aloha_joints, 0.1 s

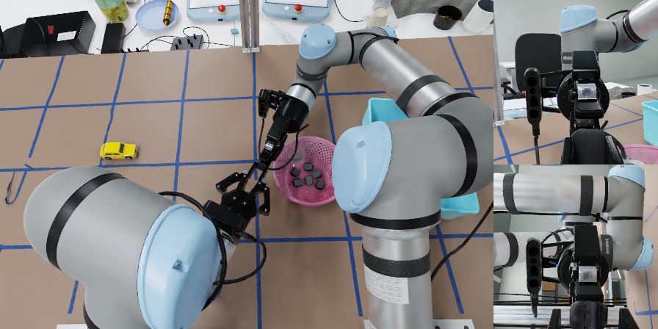R joints 97 -34 56 -22 -55 -90, 462 -27 187, -87 49 1, -1 0 -100, 46. L joints -117 -137 -135 90 88 0, 439 -13 188, 87 -49 -1, -49 -87 0, 25. Camera 167 -10 806, 42 4 -91, -2 -100 -5
[-2.046, -2.388, -2.360, 1.578, 1.530, -0.003, 0.29, 1.694, -0.600, 0.970, -0.378, -0.963, -1.573, 0.52]

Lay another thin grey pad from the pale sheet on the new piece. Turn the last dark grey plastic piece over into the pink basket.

[-2.047, -2.388, -2.343, 1.562, 1.532, -0.004, 0.00, 1.700, -0.617, 0.994, -0.395, -0.958, -1.571, 0.07]
